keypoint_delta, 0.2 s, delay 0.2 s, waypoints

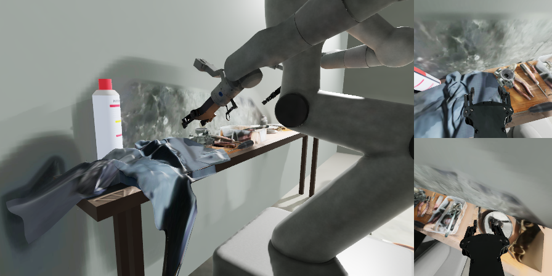R 294 35 1203, -73 65 22, 30 1 95, 40. L -39 90 769, -54 59 60, 74 0 67, 70. Camera 200, 0 18 98, 100 0 0

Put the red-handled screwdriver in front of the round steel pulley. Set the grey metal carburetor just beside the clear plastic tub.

R485515485498498504496498496
